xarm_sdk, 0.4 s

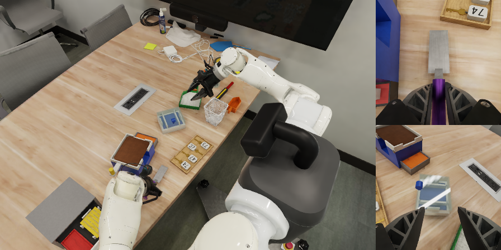R 456 -363 182, 52 49 -70, 79 -58 18, 42. L 382 58 38, 7 -50 -86, -99 -14 0, 16. Camera 31 322 956, 34 -52 -78, -83 -56 1
right.set_servo_cartesian([456.3, -363.1, 182.1, 165.6, -43.8, 63.9])
right.set_gripper_position(398)
left.set_servo_cartesian([381.7, 57.7, 38.2, -179.8, -30.4, -82.1])
left.set_gripper_position(149)

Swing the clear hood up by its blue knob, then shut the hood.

right.set_servo_cartesian([461.2, -328.8, 157.0, 165.6, -43.9, 63.9])
left.set_servo_cartesian([383.8, 73.9, 77.8, -180.1, -29.7, -82.5])
left.set_gripper_position(0)
